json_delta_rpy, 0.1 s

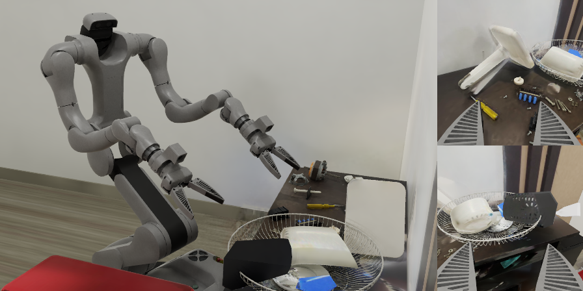R 516 -224 152, 90 0 -44, 1 -100 1, 119. L 517 195 139, 86 -8 -50, -10 -99 -2, 93. Base. Camera 1409 -1159 820, -63 70 -34, 74 67 0

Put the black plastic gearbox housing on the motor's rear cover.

{"left": {"position": {"x": 1.5, "y": -3.7, "z": -1.2}, "rotation": {"roll": 0.4, "pitch": 1.0, "yaw": -0.9}, "grip": 0.79}}
